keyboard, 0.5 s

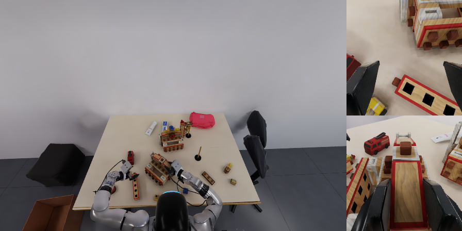R -33 871 393, -76 24 60, 62 0 79, 31. L -251 906 366, 57 63 52, 70 -4 -72, 70. Camera 1004, 0 72 70, 100 -1 0

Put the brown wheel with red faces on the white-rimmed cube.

R> x31 L> a52 f15 s10 k16 q4 j12 z7
